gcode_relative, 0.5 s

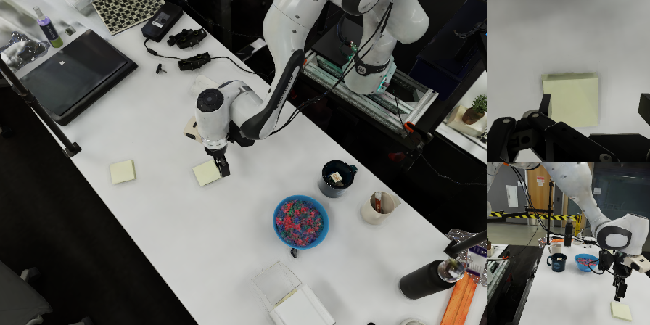R 637 -159 82, 1 0 -100, 42 91 0, 88. Camera 1008 279 1188, -35 -30 -89, -66 75 0

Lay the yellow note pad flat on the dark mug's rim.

G91 G1 X12.3 Y-20.3 Z-29.1 A0.3 B0.1 C0.6 S87.5
